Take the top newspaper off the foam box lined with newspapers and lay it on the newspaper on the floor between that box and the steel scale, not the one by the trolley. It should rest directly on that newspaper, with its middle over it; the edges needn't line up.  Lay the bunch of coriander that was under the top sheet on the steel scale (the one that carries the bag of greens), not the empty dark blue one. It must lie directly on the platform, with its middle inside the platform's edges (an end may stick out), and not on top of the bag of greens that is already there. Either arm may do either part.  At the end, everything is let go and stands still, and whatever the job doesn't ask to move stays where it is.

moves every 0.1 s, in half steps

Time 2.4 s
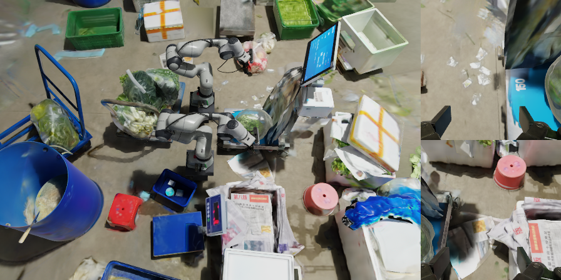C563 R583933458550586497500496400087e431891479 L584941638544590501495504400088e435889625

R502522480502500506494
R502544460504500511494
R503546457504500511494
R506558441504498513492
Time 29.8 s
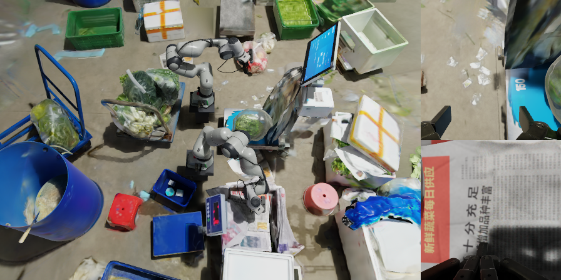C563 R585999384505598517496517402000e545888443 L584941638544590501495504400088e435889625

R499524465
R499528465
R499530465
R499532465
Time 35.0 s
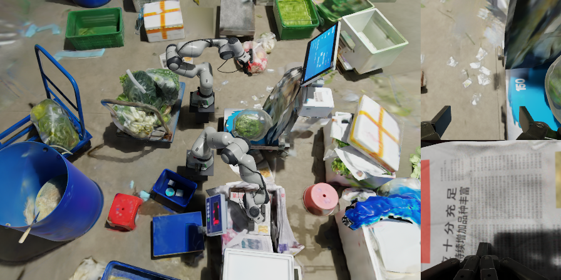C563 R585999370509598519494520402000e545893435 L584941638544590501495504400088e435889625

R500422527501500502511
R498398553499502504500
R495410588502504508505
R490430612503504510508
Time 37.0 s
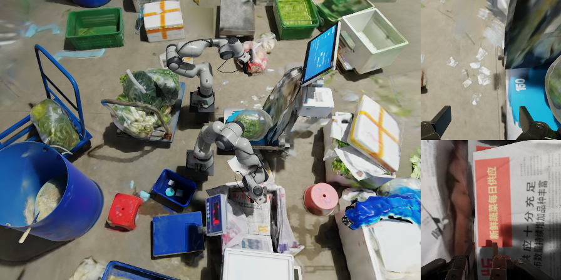C563 R585999400502598518492518402026e535876453 L584941638544590501495504400088e435889625

R492486507
R492486507
R494488508
R496490508
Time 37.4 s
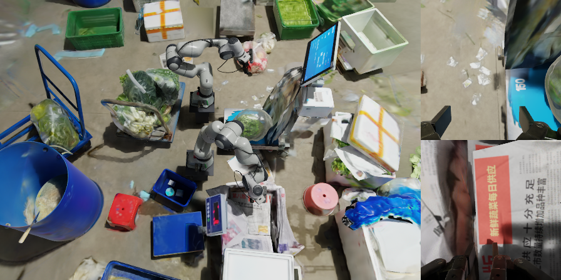C563 R585999400502598517490518402026e534875454 L584941638544590501495504400088e435889625

R497494505
hold
hold
R501504497
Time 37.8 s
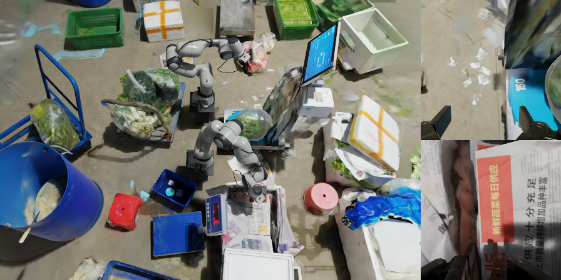C563 R584999401502598517490518402026e533874454 L584941638544590501495504400088e435889625

R501504497
R501504497
R501504497
R501504497
R501504497
R501504497
R501504497
R501504497
R501504497
R501504497
R501504497
R504502499
R504500499
R504500499
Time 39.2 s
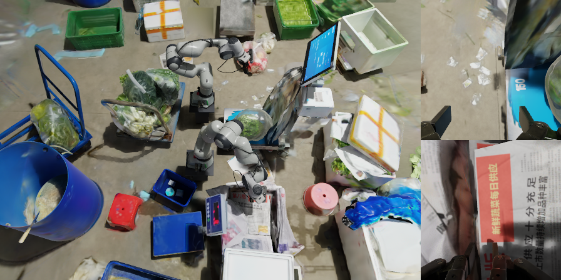C563 R584999401502598517490518402026e534875454 L584941638544590501495504400088e435889625

hold
hold
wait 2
R501506504501500502507
R501510504501498502507
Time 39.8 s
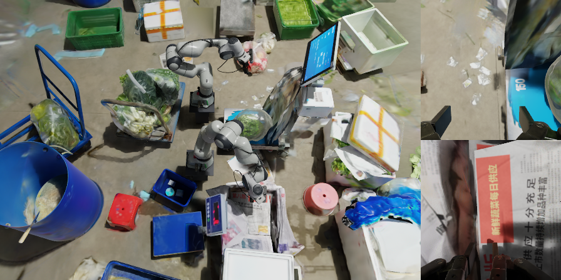C563 R584999401502598517490517402029e534875454 L584941638544590501495504400088e435889625

R502516506501498502506
R502520506
R502522506502498499500
R503522503
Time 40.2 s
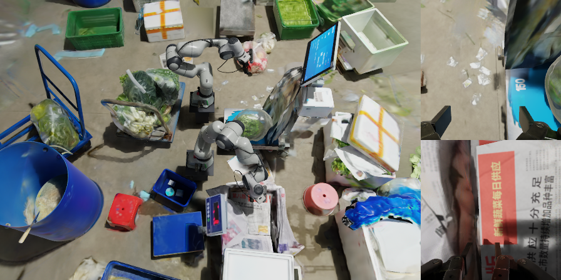C563 R584999402500598518491518402033e536876454 L584941638544590501495504400088e435889625

R503522501501496497500
R504520501
R506520500501496496500
R506520500500498494500
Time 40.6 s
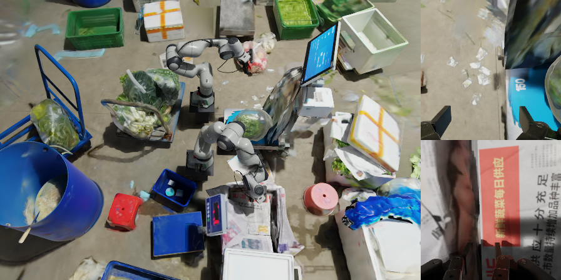C563 R584999403498598519492519402033e538878453 L584941638544590501495504400088e435889625

R508522499500498494500
R508522498500500494500
R508524498499500492500
R508524498499500492500
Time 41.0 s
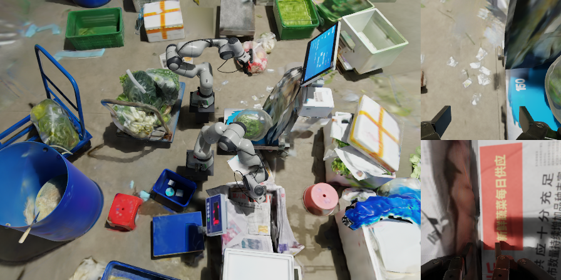C563 R584999404498598520492519402033e539879452 L584941638544590501495504400088e435889625

R508524498499500492500
R507524496498500494500
R507522496498500494500
R508522498498500492500
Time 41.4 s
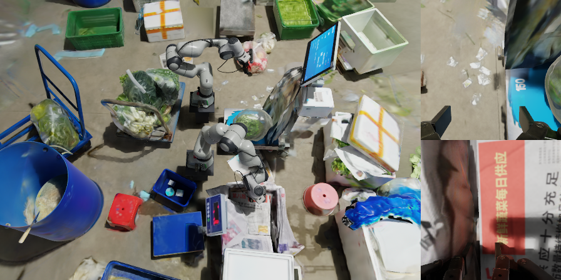C563 R584999405497598520492519402033e541880451 L584941638544590501495504400088e435889625

R508524498498500492500
R507518496498500492500
R505518496498500494500
R500500500500500500500
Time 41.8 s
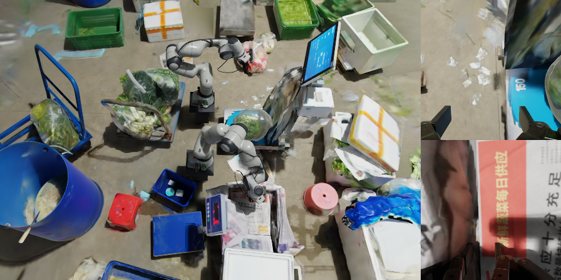C563 R584999405498598520492519402033e542881451 L584941638544590501495504400088e435889625

hold
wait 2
R500500500500500500467
R500500500500500500467
R500500500500500500467
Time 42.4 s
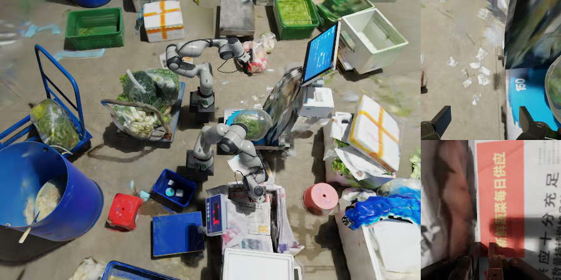C563 R584999404498598520492519402017e542881451 L584941638544590501495504400088e435889625

R497502505500500500482
R499502503500500500491
R498502501500500500491
R498502501500500500491
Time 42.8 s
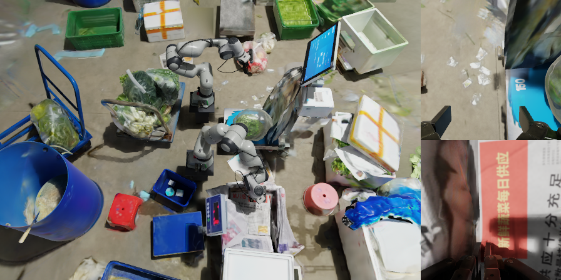C563 R584999405498598519493519402009e542881452 L584941638544590501495504400088e435889625

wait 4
R499452503
R499402504497500499491
R500354506496498499491
R503316510493498498491
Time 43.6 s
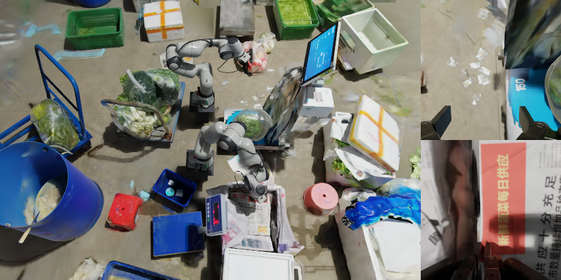C563 R585999403495598518494518402009e538878454 L584941638544590501495504400088e435889625

R499348517
R493346523496500495491
R486350523
R485338518494500500491
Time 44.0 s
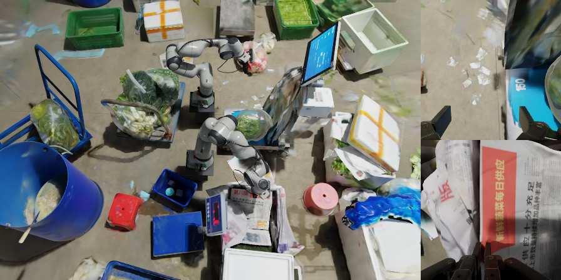C563 R586999405496599517495517402009e522868459 L584941638544590501495504400088e435889625

R488324516493500498491
R492314515491500497491
R492358509492500496491
R493358504491500497491
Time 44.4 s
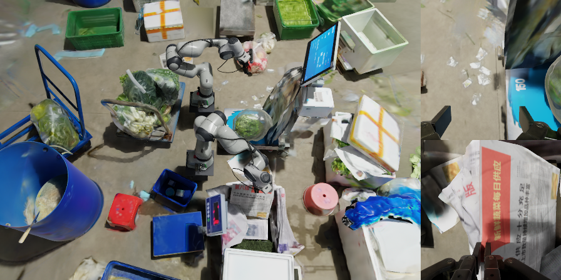C563 R586988407497599516496516401009e506863461 L584941638544590501495504400088e435889625

R494356500489500499491
R496340499488500502491
R499322498487500500491
R499312496485500500491
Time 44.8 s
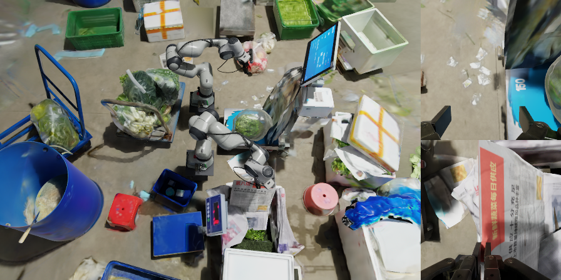C563 R586966409497599515498515401009e495862463 L584941638544590501495504400088e435889625

R494360494487500500491
R493410490487502500491
R490458489490504501491
R489484487489504504491
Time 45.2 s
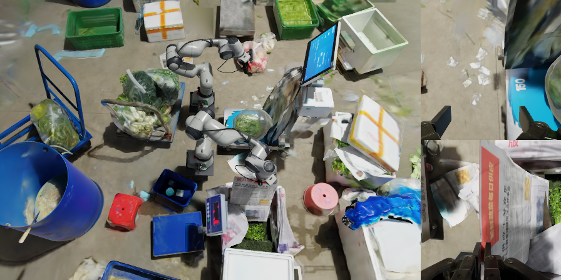C563 R587953409498599514499514401009e489862465 L584941638544590501495504400088e435889625

R490488489489504506491
R490488489489504504491
R493488492492502502491
R494488496
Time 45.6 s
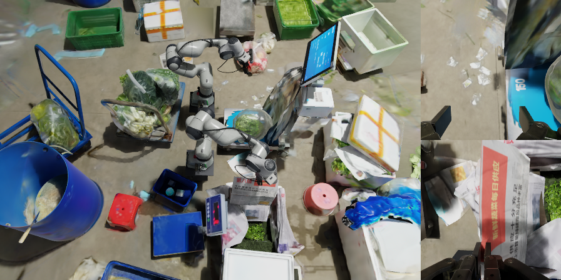C563 R586953408496599510498510401009e489862465 L584941638544590501495504400088e435889625

R494488496
R494490496
R495492497
R496496499
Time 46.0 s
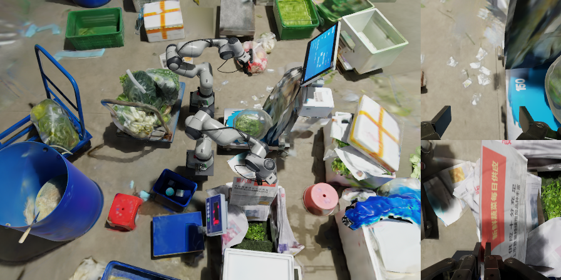C563 R586951407497600509497509400009e488862465 L584941638544590501495504400088e435889625

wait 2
R501504502
R501504502
R500504500
R502504499
R502504499
R502504499
R502504499
R502504499
R502504499
R502504499
R502504499
R500458500500496500491
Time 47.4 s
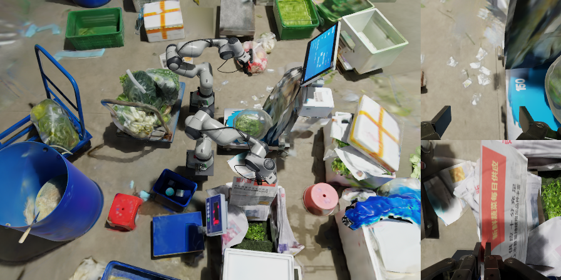C563 R585951408497600509498509400009e488862465 L584941638544590501495504400088e435889625

R499412503499492498491
R497364503499488498491
R496330506499484496491
R493316511500480494491
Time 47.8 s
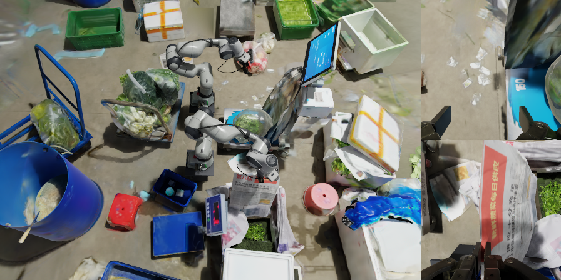C563 R585936408496599509501509400009e487862466 L584941638544590501495504400088e435889625

R490316516500478494491
R489326537503474495491
R489338556503468495491
R487364590506462498491
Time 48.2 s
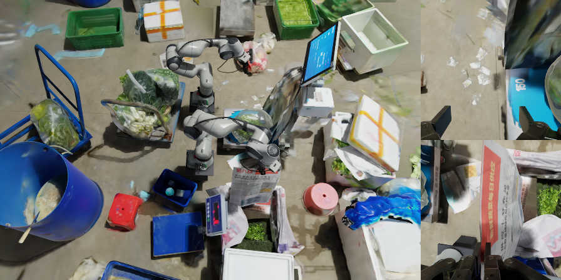C563 R582911413496599509513510401009e485862466 L584941638544590501495504400088e435889625

R485384616508456498491
R485422623510458499491
R484450619512462498491
R484472612514466498491
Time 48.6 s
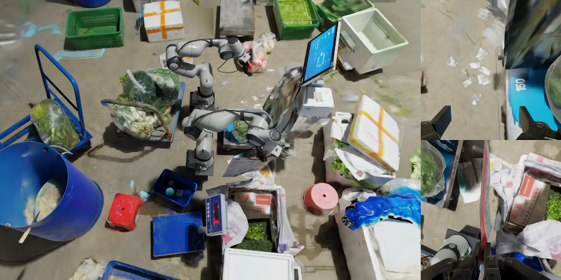C563 R580900428492599509528511405009e484862467 L584941638544590501495504400088e435889625

R486484587513472496491
R484494587513474496491
R482502594513472496491
R478508608516470497491
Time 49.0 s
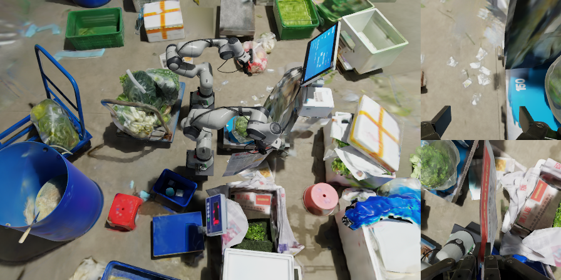C563 R579899439489599511539515409009e482862468 L584941638544590501495504400088e435889625

R480508595513474496491
R476510596514474498491
R472514597516472497491
R470516604516470499491
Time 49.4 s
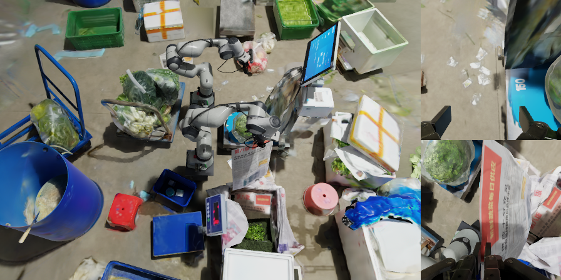C563 R577900451486598513549518414009e478863468 L584941638544590501495504400088e435889625

R474514588514474498491
R468526584515472500491
R464538583517468501491
R459548587520466502491
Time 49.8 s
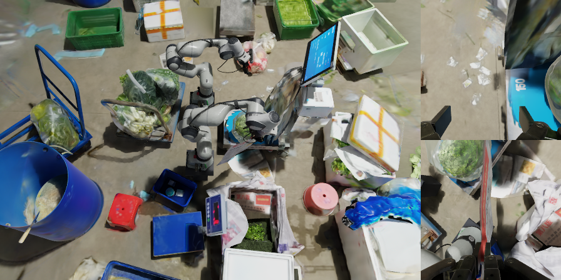C563 R573905464481597514559523423009e475864468 L584941638544590501495504400088e435889625

R464540570517472501491
R463552556517472501491
R462562544519472500491
R458578541521468501491
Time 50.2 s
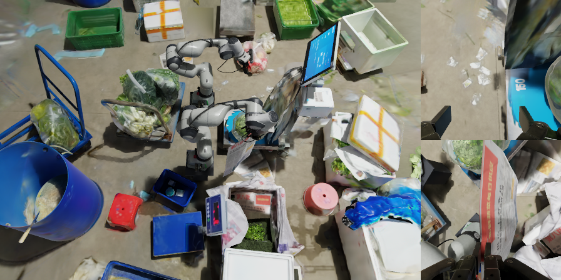C563 R568913470473595515567530432009e473864468 L584941638544590501495504400088e435889625

R467566536519474500491
R468570525519476500491
R467574515519478500491
R465582507519476500491
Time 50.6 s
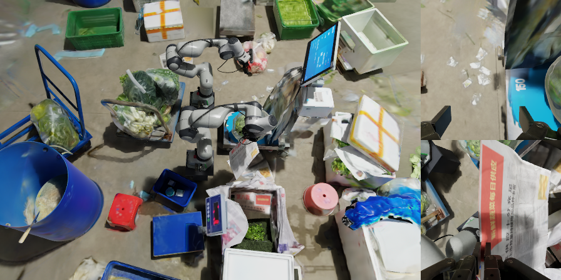C563 R563924471466593516573537442009e471865467 L584941638544590501495504400088e435889625

R470570505518480498491
R467572502516480499491
R464574499515478500491
R461582496513476500491
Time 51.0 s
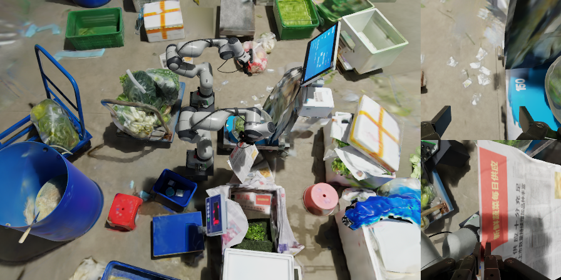C563 R559933471461590519575543449009e470865466 L584941638544590501495504400088e435889625

R467570494510478499491
R463572497511476501491
R458572499511474501491
R452580501511472501491
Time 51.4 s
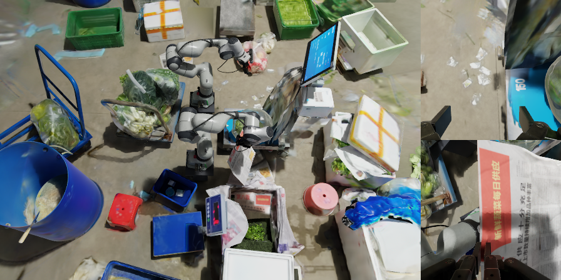C563 R552945470454587518577550460009e470865465 L584941638544590501495504400088e435889625

R460568500508476499491
R456568506508476499491
R450566508509474501491
R442572510509470501491
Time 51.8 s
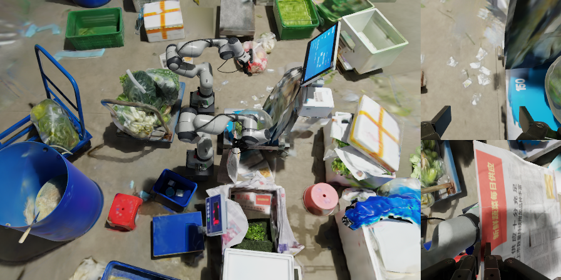C563 R545955470447583515578555469009e469866464 L584941638544590501495504400088e435889625

R451560510508474499491
R449564512508474499491
R447566513509472501491
R441572513509470501491
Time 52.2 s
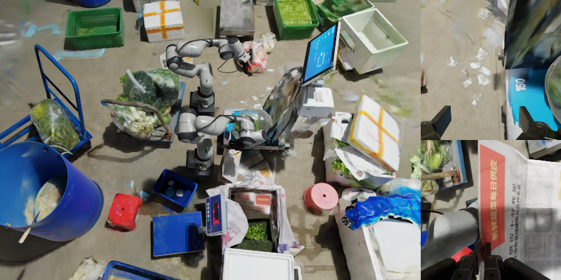C563 R538963471442581511577559477009e469866463 L584941638544590501495504400088e435889625

R451562512508474499491
R460570513508474499491
R468576512510472499491
R471588514511468501491
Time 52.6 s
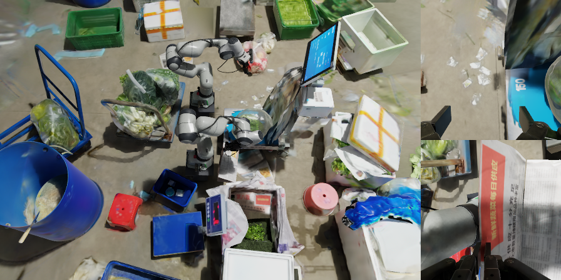C563 R531974473438578505577563489009e470866463 L584941638544590501495504400088e435889625

R506582511508474498491
R542574507506482494491
R575562503504488492491
R571546500504492494491
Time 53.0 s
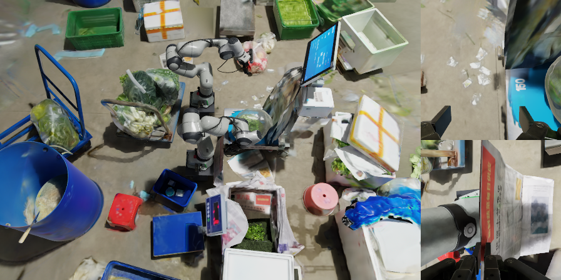C563 R534985474440580501580560495008e477864463 L584941638544590501495504400088e435889625

R582540499504494494491
R590540500504494492491
R599544502503496491491
R583536505504496494491
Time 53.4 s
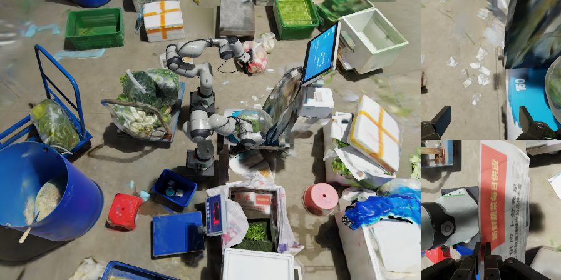C563 R545991473443582499582557496008e489862466 L584941638544590501495504400088e435889625

R582542507504498494491
R583550509506498494491
R590558511508500491491
R576550513508500493491
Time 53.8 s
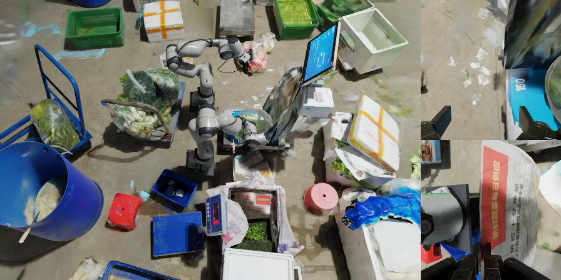C563 R554996472446584498584554497008e499862469 L584941638544590501495504400088e435889625

R574556514508500493491
R574562514508500491491
R580570514507500489491
R567558512506500492491
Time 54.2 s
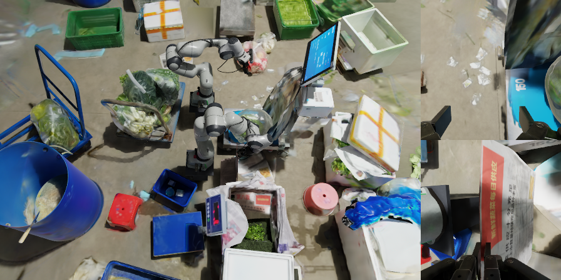C563 R564999472450586498587550497008e512864473 L584941638544590501495504400088e435889625

R567562512506500492491
R571568511506502492491
R577574511507502489491
R566564510506500492491
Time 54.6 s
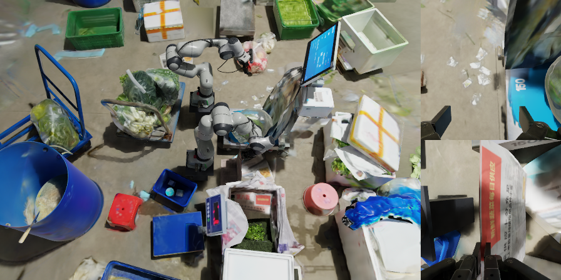C563 R571999472453588499588547497008e523867477 L584941638544590501495504400088e435889625

R564568509505500490491
R566574510505500490491
R571580513505500488491
R560566510505500490491
